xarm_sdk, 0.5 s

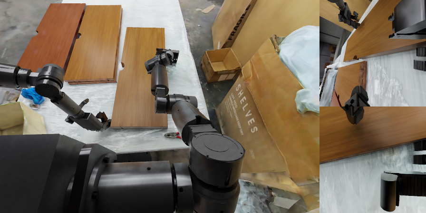R 669 -376 63, -30 26 -92, -60 70 39, 124, tips -61 -28 152, -103 -170 146, -77 -188 143, -6 -90 62. L 340 7 108, 96 0 -28, -23 -58 -78, 124, tips -61 50 146, -93 189 127, -72 217 120, -11 105 32. Camera 27 -297 758, 44 -4 -90, -4 -100 2
right.set_servo_cartesian([669.5, -375.8, 63.2, 156.7, -3.0, -138.2])
right.set_gripper_position(848)
right.move_thumb(-60.8, -28.0, 152.0)
right.move_index(-102.9, -169.6, 146.1)
right.move_middle(-77.4, -188.4, 142.5)
right.move_ring(-5.9, -89.6, 62.2)
left.set_servo_cartesian([339.7, 7.5, 108.5, -109.9, -33.5, -78.7])
left.set_gripper_position(818)
left.move_thumb(-61.3, 50.3, 145.7)
left.move_index(-93.1, 189.3, 126.9)
left.move_middle(-72.2, 216.6, 120.4)
left.move_ring(-11.1, 104.8, 32.3)

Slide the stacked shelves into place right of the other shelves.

right.set_servo_cartesian([670.0, -385.5, 74.2, 156.7, -2.1, -138.3])
right.set_gripper_position(850)
right.move_thumb(-60.6, -27.6, 152.0)
right.move_index(-102.9, -169.5, 146.1)
right.move_middle(-77.3, -188.3, 142.6)
right.move_ring(-5.8, -89.7, 62.5)
left.set_servo_cartesian([340.6, 18.6, 119.6, -109.9, -33.2, -78.5])
left.move_thumb(-61.2, 50.6, 145.6)
left.move_middle(-71.8, 216.0, 120.6)
left.move_ring(-11.1, 104.8, 32.4)
